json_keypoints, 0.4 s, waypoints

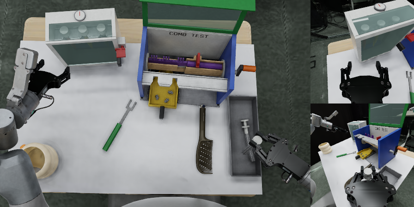R 264 -230 197, 62 76 -19, 75 -65 -15, 23. L 468 331 172, 78 -21 -58, -27 -96 -1, 69. Camera 176 40 1036, 22 0 -98, 1 -100 0
{"right": {"points": [189.5, -321.2, 220.0, 247.5, -215.8, 200.3, 279.9, -243.7, 193.8]}, "left": {"points": [374.3, 356.8, 242.0, 456.4, 288.3, 171.6, 480.3, 374.5, 172.3]}}

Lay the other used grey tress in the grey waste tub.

{"right": {"points": [223.3, -298.7, 188.4, 300.8, -216.1, 145.4, 318.1, -242.8, 137.9]}}
